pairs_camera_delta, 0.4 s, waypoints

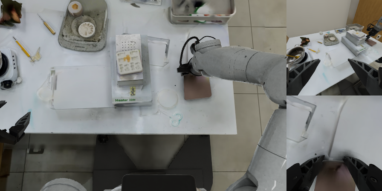R 191 -95 1090, -5 5 100, 98 -19 6, 57. L -374 42 811, 34 -57 75, 91 39 -12, 79. Camera 1042, 0 -26 -97

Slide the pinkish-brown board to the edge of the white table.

R: position x=+5 y=+23 z=-7 rotation rx=-0.8 ry=+1.1 rz=+3.0 grip=-1 | L: position x=+0 y=+0 z=+0 rotation rx=+0.0 ry=+0.0 rz=+0.0
